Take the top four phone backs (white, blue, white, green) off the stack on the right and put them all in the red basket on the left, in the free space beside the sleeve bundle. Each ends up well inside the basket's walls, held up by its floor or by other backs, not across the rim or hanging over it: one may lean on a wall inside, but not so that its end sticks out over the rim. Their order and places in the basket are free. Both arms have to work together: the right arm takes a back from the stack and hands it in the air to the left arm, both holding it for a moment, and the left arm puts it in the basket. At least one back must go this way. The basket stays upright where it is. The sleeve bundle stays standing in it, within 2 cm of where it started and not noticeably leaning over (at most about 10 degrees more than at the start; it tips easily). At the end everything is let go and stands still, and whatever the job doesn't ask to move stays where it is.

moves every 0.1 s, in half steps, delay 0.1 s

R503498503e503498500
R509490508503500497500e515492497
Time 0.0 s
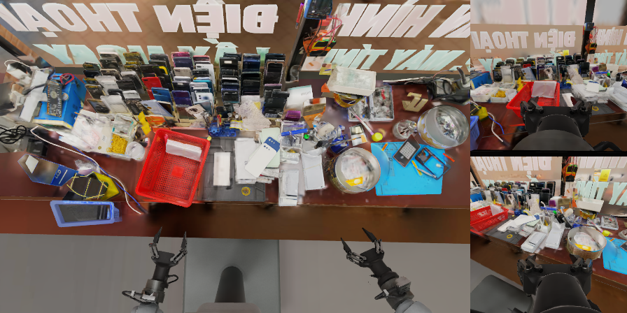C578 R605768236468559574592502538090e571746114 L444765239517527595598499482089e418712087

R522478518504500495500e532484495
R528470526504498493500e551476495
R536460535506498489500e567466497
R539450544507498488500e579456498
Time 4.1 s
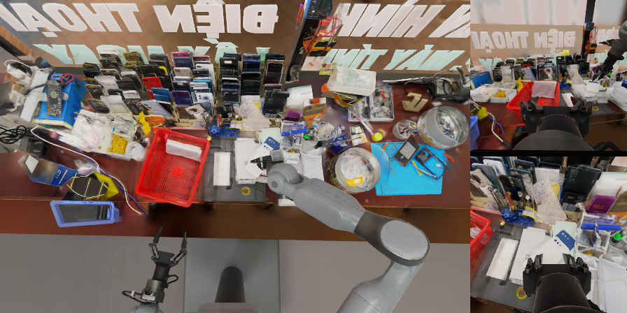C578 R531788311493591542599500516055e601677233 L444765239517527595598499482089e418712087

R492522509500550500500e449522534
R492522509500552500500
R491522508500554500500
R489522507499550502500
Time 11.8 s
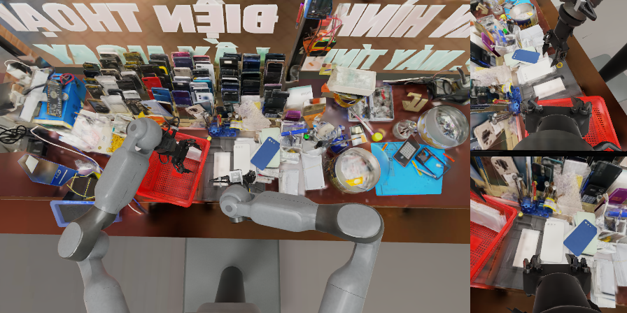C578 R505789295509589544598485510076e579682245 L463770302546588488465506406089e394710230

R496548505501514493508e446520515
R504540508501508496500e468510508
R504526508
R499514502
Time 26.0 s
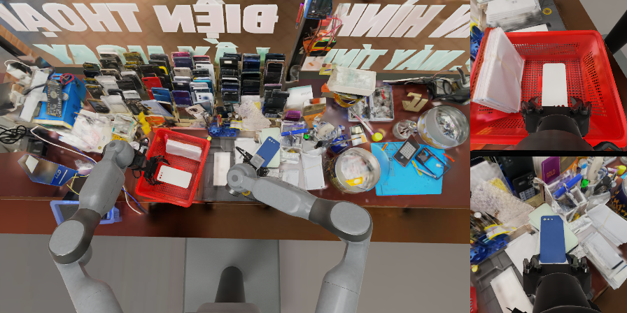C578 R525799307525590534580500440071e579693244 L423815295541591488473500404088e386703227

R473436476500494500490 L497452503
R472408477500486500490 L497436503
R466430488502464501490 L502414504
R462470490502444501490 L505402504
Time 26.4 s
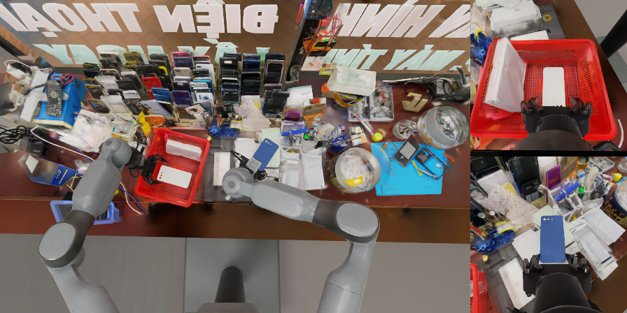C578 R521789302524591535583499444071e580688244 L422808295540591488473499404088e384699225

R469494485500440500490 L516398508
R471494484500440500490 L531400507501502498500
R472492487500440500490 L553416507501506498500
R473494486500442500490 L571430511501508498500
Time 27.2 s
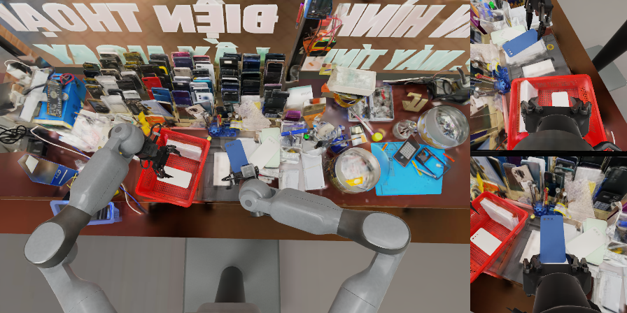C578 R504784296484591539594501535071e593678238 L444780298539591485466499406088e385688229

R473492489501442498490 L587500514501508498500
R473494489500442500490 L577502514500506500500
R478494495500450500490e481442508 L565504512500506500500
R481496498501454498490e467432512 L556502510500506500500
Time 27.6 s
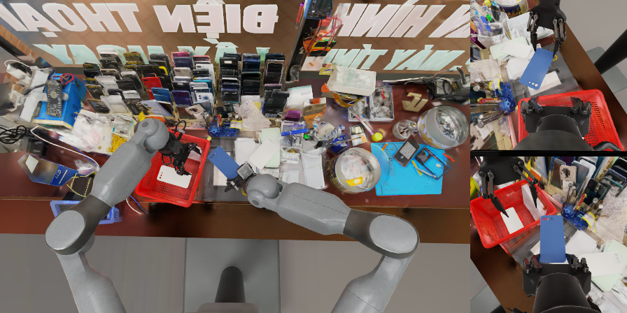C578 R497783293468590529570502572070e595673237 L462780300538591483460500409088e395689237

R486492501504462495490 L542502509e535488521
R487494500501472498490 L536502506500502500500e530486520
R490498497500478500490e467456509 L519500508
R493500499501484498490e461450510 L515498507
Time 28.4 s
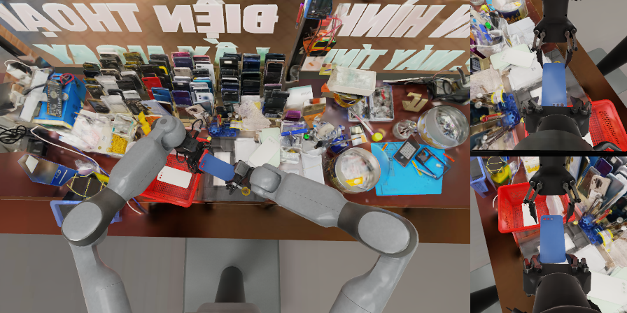C578 R493782292462590519545500589070e586659240 L473781301538591482457500410088e403688241

L497496503
L497496503
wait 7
L503508500
L507516498500502500500
Re479474504 L510520498
Re473468504 L511522496
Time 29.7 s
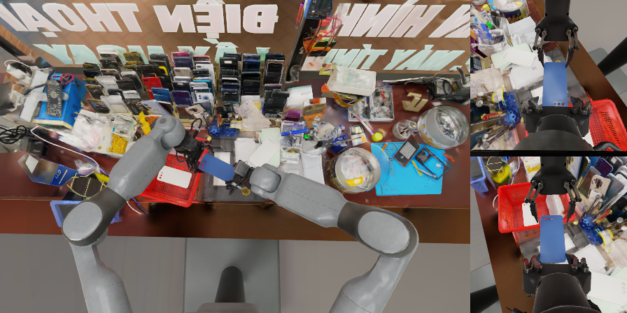C578 R493782292461590519545501589070e586659240 L473782302538591482457500410088e403689242

L507514498500502500460
L503508497500502500460e507494504
L504504498500502500460
L503502500500502500460
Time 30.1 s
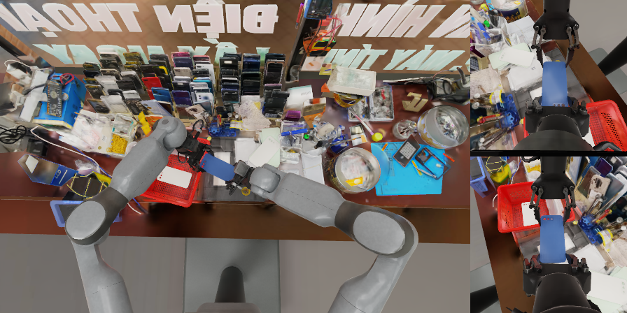C578 R493782292462590519545500589070e583655240 L474784302538590481457500410070e404689242

L503502500500502500460
L503502500500502500460
hold
hold
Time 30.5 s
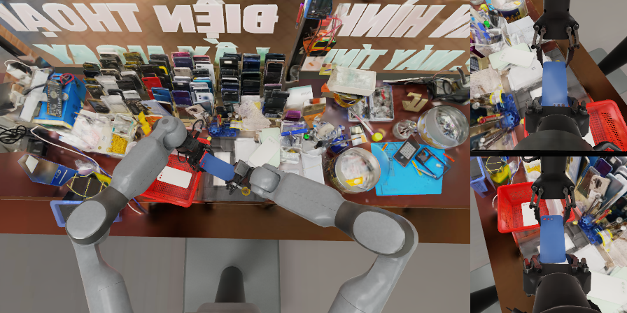C578 R493782292462590519545500589071e583655240 L474784302538590481456500410070e405689242

R500500497498498499520 L504502498
R500500497498498499520 L504502498
R500500503500500500516
R502500507
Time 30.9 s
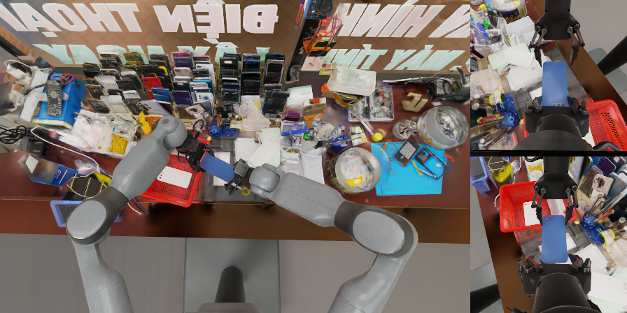C578 R493782291462591518544501590086e582655240 L474784302538590481456499410070e405689242

R502500507
R502500507
R503500505
R518494497 L491500498
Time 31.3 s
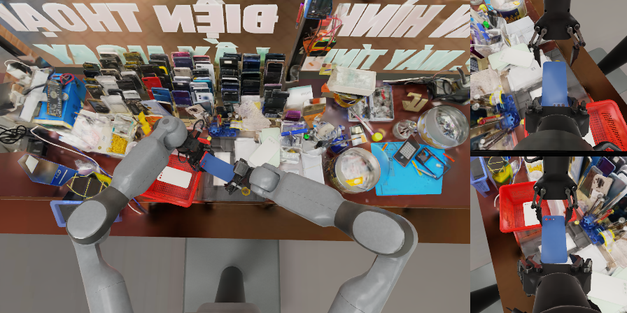C578 R493782291461591518544501590089e583655240 L474784302538590481456500410070e405689242

R533486488 L481500498500498500490
R542490493501522498500 L460498496500496500490
R544496503500542500500e518484484 L445498494500494500490
R532502502499550502500e505490494 L431496493500492500490
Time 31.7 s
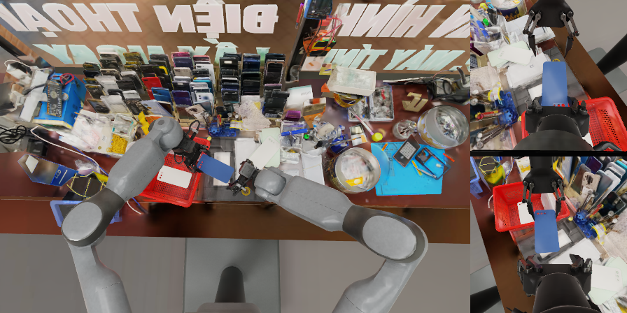C578 R499780291464590523554500584089e587654238 L469784301539590481458499409070e401688240

R533506514500556497500 L424494492500492500490
R524510512498556499500 L415492490502492501490
R521512509499556502500 L414492489502492501490
R519512508500556500500 L414494489500492500490
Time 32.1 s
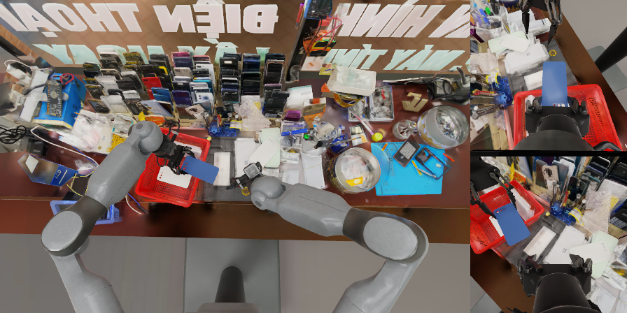C578 R505781295477590536584500554089e587654238 L453783299539591484463500407070e391687234

R519512508498556499500 L414496489500492500490
R515512507497554500500 L414508489500492500490
R520512514500556500500 L416518489500492500490
R521512515500558500500e487556515 L424540489500492500490
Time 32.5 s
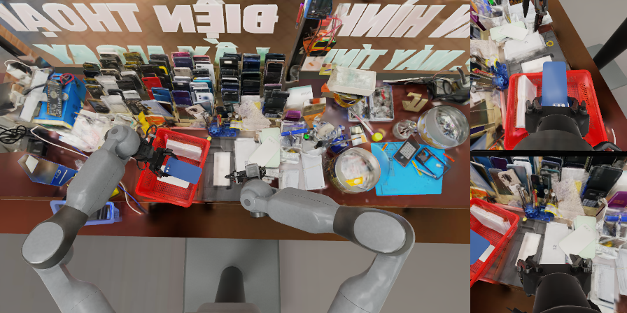C578 R510782298491590542598500520089e584658241 L438783298540591486468500405070e383686228

R518512512497556500500e490568515 L431558490500492500490
R517514511497558503500 L451572491497494500490
R519514515499558502500 L465578495
R517512514498556499500e476564514 L484574497
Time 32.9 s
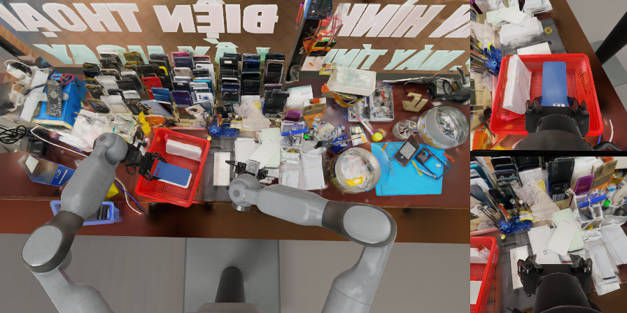C578 R516784302512590541596501471089e580670244 L424796296541590488472500404070e380691225

R519512515500556500500e478572511 L493566496
R516540515497546503500 L494556498
R522562521497534500500 L496550499
R522566518498518499500e490574497 L496540499
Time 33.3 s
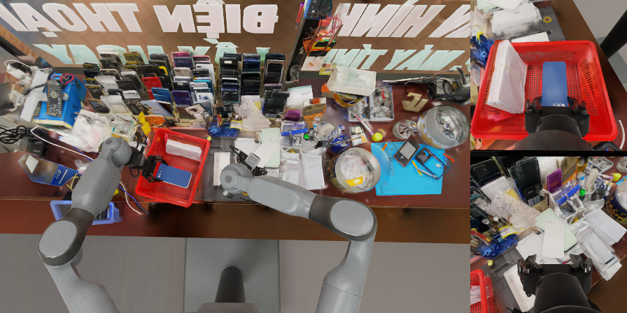C578 R520789306526590534579501439089e575682246 L423808296541590488472500404070e385697227

R517562511e503576490 L496534499
R511550499 L496522499
R512534502 L497516500
R505514504 L497508500
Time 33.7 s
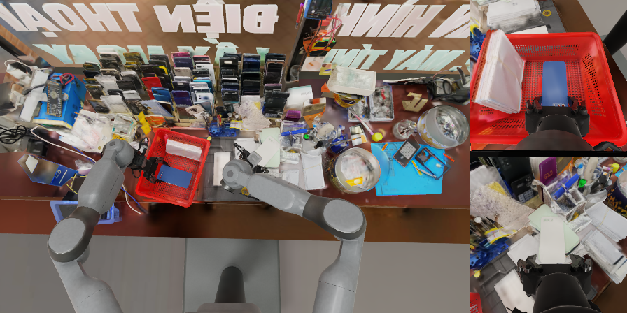C578 R523799309528590533576500435089e574692245 L423814296541590488472500404070e387700228

R502504501e504516495
Re504514495
R503504497
R507502498
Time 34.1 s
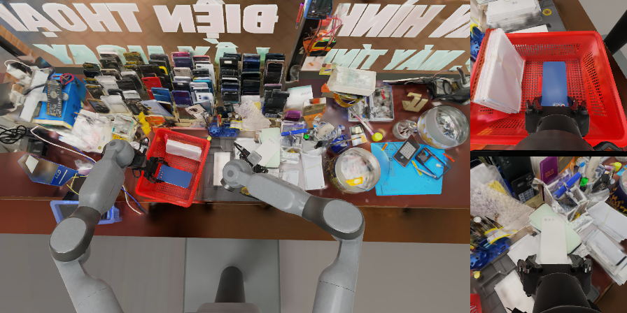C578 R523800310527590533576501435089e574695245 L423815296541590488472500404070e388701228

R506502499
R504500498
hold
hold
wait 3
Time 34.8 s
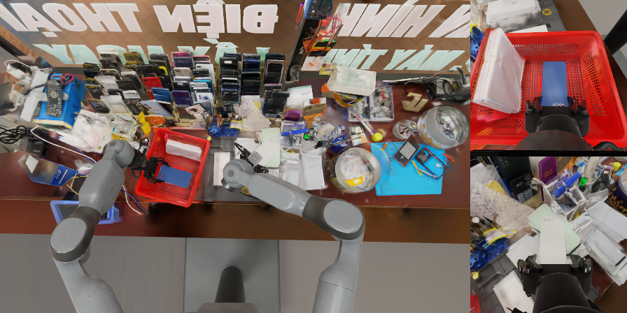C578 R524800309528590533576500435089e574695245 L423815296541590488472500404070e388701228

hold
hold
R500500500500500500465 L500500500500498500519
R500500500500500500465 L500500500500498500519
R500500500500500500475 L503498500500500500517
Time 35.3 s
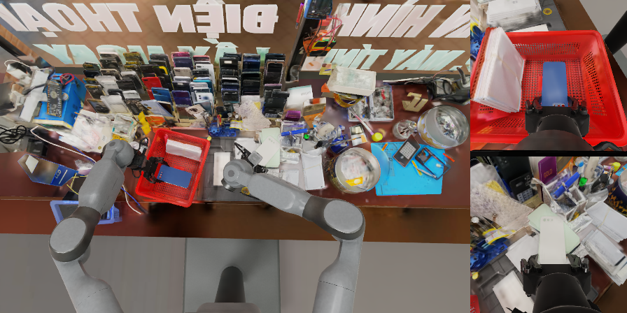C578 R524800309528590532576500435075e574695245 L422815296541591488473500404077e387701228

R500500500500500500485 L506498499500500500505
R500500500500500500485 L506498499
R500500500500500500485 L503498500
hold
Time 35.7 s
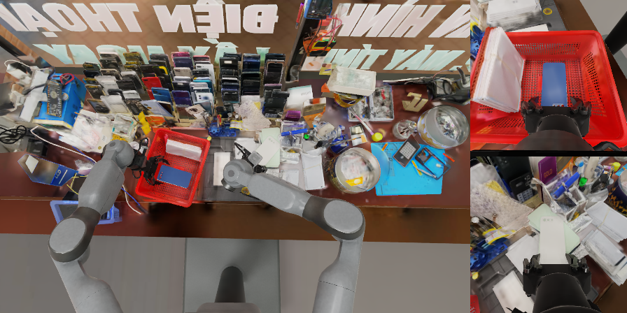C578 R524800309528590532576500435070e574695245 L423815295541591488473499404088e387701228

R492488491 L502488501
R484476482 L502478501
R475438480502498501490 L502458501
R475410480502494501490 L504446501
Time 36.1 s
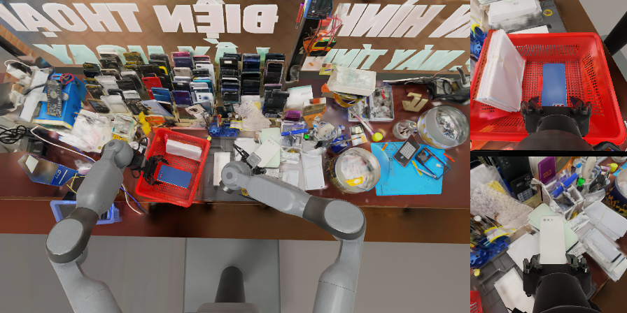C578 R522797306528590532576500435070e575693245 L422812295540591488474499404088e386699227

R470430489502470501490e528466494 L506428502
R468466492502450501490 L509416502
R471492484499444502490 L516408505
R473494486500442500490 L525406505501504498500
